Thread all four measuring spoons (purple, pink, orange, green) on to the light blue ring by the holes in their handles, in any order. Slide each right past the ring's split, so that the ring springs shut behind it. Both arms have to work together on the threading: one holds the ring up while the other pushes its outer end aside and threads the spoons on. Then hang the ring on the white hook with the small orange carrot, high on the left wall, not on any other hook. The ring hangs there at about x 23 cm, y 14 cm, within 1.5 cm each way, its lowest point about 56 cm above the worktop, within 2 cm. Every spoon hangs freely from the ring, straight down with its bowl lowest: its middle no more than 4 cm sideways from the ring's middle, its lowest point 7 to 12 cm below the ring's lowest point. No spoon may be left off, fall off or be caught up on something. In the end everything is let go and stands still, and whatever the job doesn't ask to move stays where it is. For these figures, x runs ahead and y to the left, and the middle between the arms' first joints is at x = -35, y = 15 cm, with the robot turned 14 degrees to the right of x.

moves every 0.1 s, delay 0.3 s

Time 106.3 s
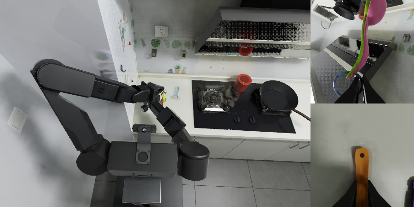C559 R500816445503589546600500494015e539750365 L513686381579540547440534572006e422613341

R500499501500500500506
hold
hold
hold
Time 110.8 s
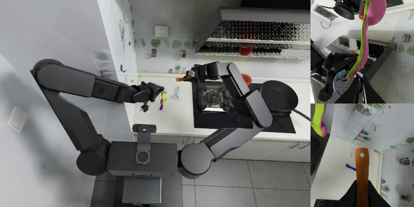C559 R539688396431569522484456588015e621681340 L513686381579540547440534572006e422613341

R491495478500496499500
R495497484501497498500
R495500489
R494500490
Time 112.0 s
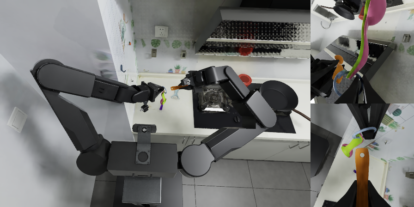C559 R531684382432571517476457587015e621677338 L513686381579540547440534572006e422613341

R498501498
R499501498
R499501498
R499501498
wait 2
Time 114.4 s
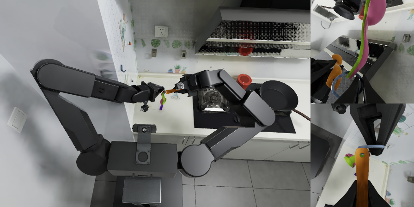C559 R525685378432572517475456586014e620676340 L513686381579540547440534572006e422613341

R498501499
hold
hold
hold
hold
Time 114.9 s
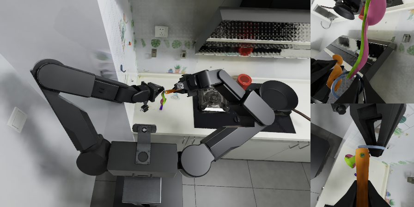C559 R524685378432572517475456586014e620676340 L513686381579540547440534572006e422613341

R500500500
R500500501
R499502501
R499503502
R499505502
R499506502
R499505501
R499504501
R499502500
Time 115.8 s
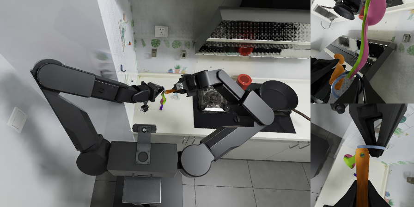C559 R524686379432572517475455586014e619676341 L513686381579540547440534572006e422613341

hold
hold
hold
hold
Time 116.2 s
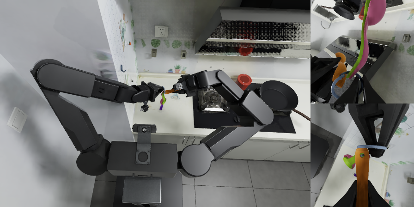C559 R524687379432572517474456586014e619677341 L513686381579540547440534572006e422613341

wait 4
R501502501
R500502501
R500503501
R500503501501501500490
R500503501506503501490
R500502501511504503490
R501501498512504503490
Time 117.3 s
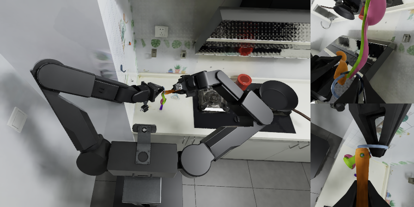C559 R523688379432572517475456586014e619678341 L513686381579540547440534572006e422613341

R503500496513505504490
R503500496514505504490
R503501496513506504490
R502501497513506504490
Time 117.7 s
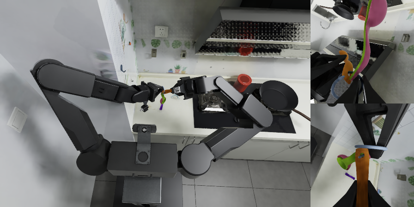C559 R522689381431566531481442579014e621681339 L513686381578540548439533572006e422613341

R502501497512506504490
R503502497512506504490
R502502497512507505490
R503502497511508505490e505517490
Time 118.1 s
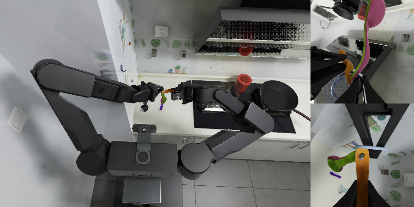C559 R522689381431554549491427567014e624686335 L513686382578540548439533572006e422613341

R502503497512507505490e504518492
R501503497509505504490
R502503497506504502490
R503502498504503501490
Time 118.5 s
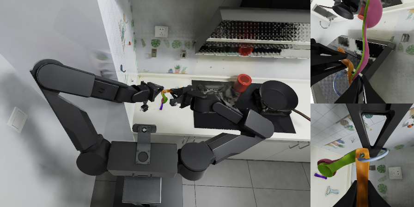C559 R522689381434535567505414550014e625692331 L512686382578540548439533572006e421613341

R503503498
R503502499
R503502500
R503501500
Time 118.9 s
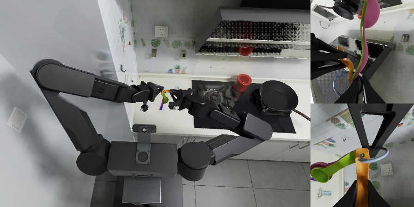C559 R522689380436530571509411546014e626695330 L512686382578540548439534572006e421613341

R503502500
R502501500
R502501501
hold
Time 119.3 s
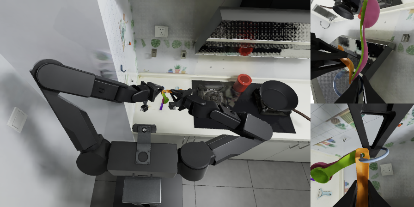C559 R522689380436530571509411545014e626695330 L513686381578540548439534572006e421613341

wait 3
R501499501500500500527
R501499501500500500527
R502499500500500500521
R502499499
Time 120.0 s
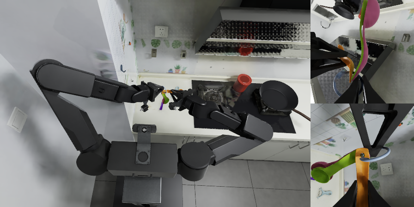C559 R522689380436530571509411545019e626695329 L513685381579540547439534572006e421613341

R505498495
R508496491
R513494486
R515494483
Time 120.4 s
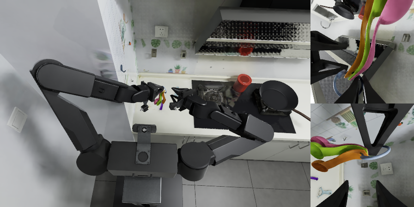C559 R523689380436530571509411546039e627694326 L513685381579540547439534572006e421613341

R512504490501498501507
R508515498500496502507
R502528508497495501500e502514492
R499530516498496501500e498519504
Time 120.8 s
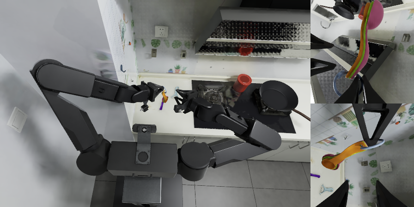C559 R528687376435529571510411545040e630693318 L513685381579540547439534572006e421613341

R496527518497496503500
R494527519496495503500
R493530521497494501500
R493533522496494501500
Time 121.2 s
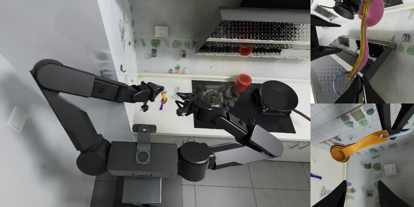C559 R529699378430528565507411546045e631697314 L513685381579540547439534572006e421613341

R493531522496495500500
R494533522496495498500
R492531521497494498500
R493532522496494497500e488523521
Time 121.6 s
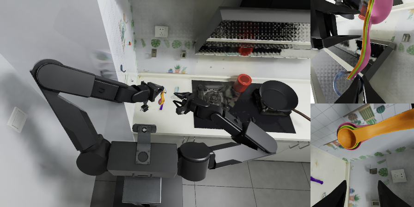C559 R527711385425531559502412548045e629703318 L513685381579540547439534572006e421613341

R493532522496494495500e486522523
R492530523496494496500
R492528523497493495500
R492531523497493493500
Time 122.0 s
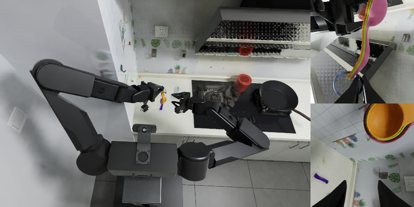C559 R526723391422537551491414550045e626709324 L513685381579540547439534572006e421613341

R491526523497494494500
R491525523497493492500
R491528523497492490500
R491521521498494493500
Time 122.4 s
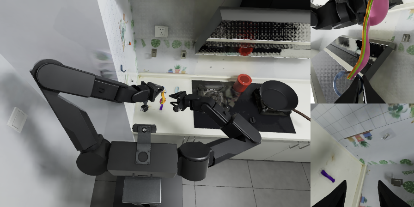C559 R524738399422549540476418552045e621714334 L513685381579540547439534572006e421613341

R491523520498494492500
R492528520497492489500
R490519517497494493500
R490518518498494492500
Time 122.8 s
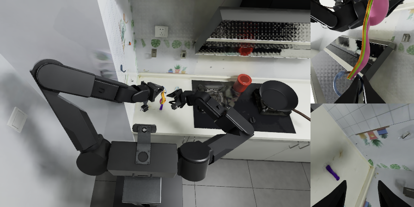C559 R523748405426559531461424552045e616715342 L513685381579540547439534572006e421613341

R493525520498492487500
R490518516498494492500
R488517516498494491500
R493525518498492486500
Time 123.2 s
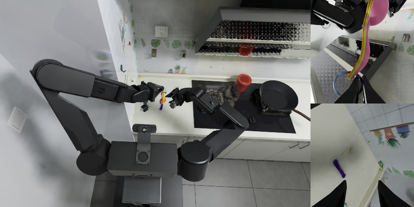C559 R522758411433571521444433549045e610713351 L513685381579540547439534572006e421613341

R489516516499495491500
R489515515499495491500
R493523517498493487500
R490528523498493484500
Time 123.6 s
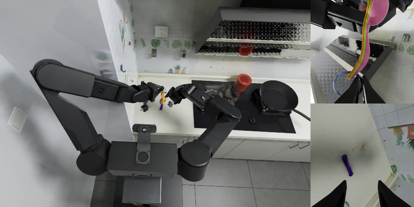C559 R521768416444582512430445545045e601710362 L513685381579540547439534572006e421613341

R487526522498492484500
R491527522499493483500
R494527523500494482500
R493527522500494482500
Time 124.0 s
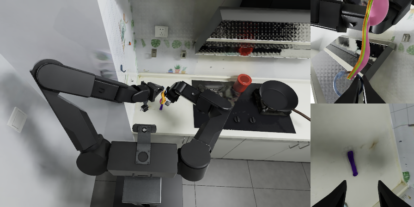C559 R520778421459591504417460539045e589707371 L513685381579540547439534572006e421613341

R492526522500495482500
R493514516501498489500
R495511514502499493500
R497512513501498493500
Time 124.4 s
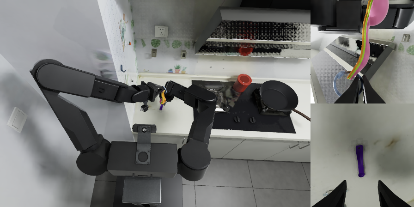C559 R518792429485599498405486530045e569705381 L513685381579540547439534572006e421613341

R499516512501499491500
R490508507501498495500
R491508503
R497510503500499498500
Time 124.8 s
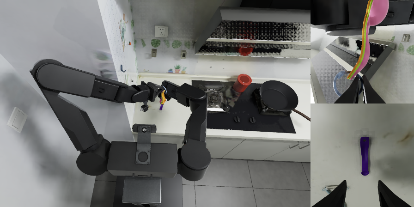C559 R519796433495600500404495528045e559706383 L513685381579540547439534572006e421613341

R497511502
R492509501
R491507501500499499500
R493504501
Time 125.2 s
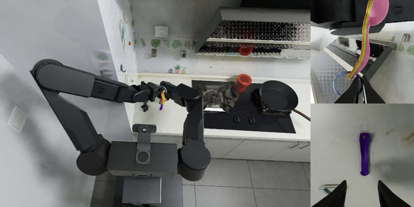C559 R519800435498600500404498527045e553708384 L513685381579540547439534572006e421613341

R493504501
R493506501
R493506500
R492503499
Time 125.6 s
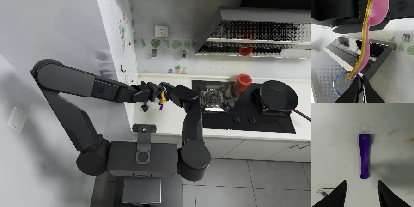C559 R519802436499600500404499527045e551710384 L513685381579540547439534572006e421613341

R493500500
R493498501
R492498501
R492498501
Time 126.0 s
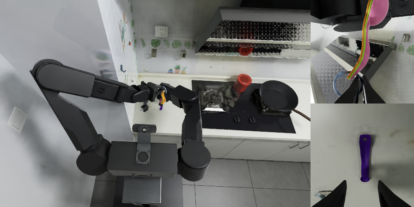C559 R519804435499600500404499527045e550711384 L513685381579540547439534572006e421613341

R494498501
R497499501
R500499501
hold
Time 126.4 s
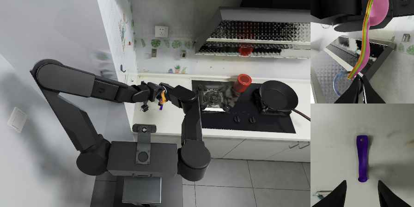C559 R517804435499600500403499526045e549711384 L513685381579540547439534572006e421613341

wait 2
R499503499
R499506499
R501512500
R502520498
R503523496
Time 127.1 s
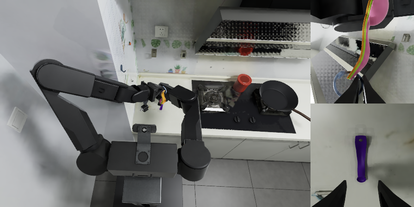C559 R517804436499600500403499526045e548712384 L513685381579540547439534572006e421613341

R503520497499500499500
R503513500
R503510501
R503510500
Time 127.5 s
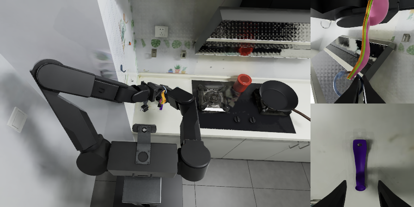C559 R516811435499600500403499525045e545715383 L513685381579540547439534572006e421613341

R502510498
R502510497
R501509498
R501507499
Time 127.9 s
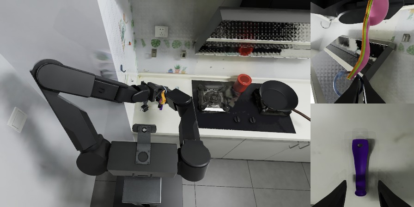C559 R517814436499600500403499525045e543718382 L513685381579540547439534572006e421613341

R501506498
R502505499
R502505499
R501504498
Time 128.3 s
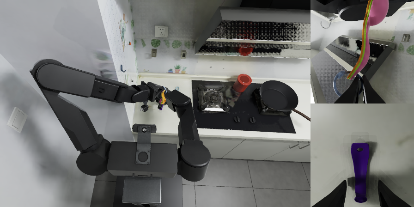C559 R517816436499600500403499525045e541719382 L513685381579540547439534572006e421613341

R500503497500500500495
R500502498500500500495
R500502497500500500492
R501502498500500500492
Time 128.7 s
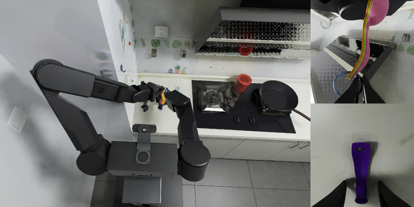C559 R517817436500600500403499525044e541720382 L513685381579540547439534572006e421613341

R500502498499500501492
R501502499499500500492
R503501500500500500492
R501500500501500500492
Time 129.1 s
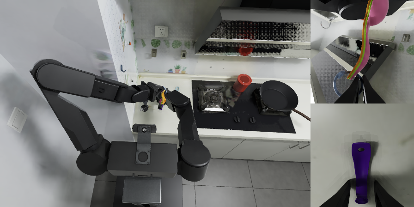C559 R517817436500600500403500525032e541720382 L513685381579540547439534572006e421613341

R501500500500500500492
R498500499499499501492
R500500500500500500492
R502500501500501500494
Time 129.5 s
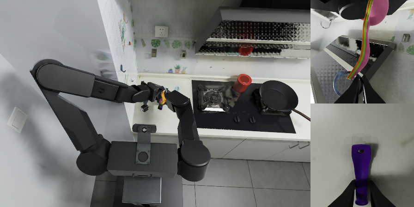C559 R517817436500600500403500525020e541720382 L513685381579540547439534572006e421613341

R501500500500500500494
R501500500500500500495
R500500500500500500495
R501500501500501500506
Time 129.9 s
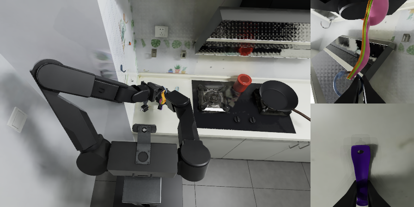C559 R517817435499600500403499524014e541720382 L513685381579540547439534572006e421613341

hold
hold
hold
R500498500
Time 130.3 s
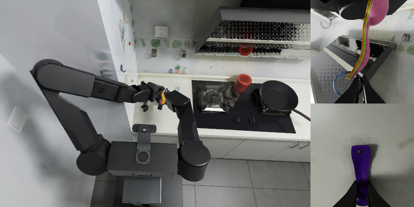C559 R517817435499600500403499524014e541720382 L513685381579540547439534572006e421613341

R500495500
R500489497
R500484496501501500500
R501484484500505501500
R500482479501508502500
R497487470500508503500
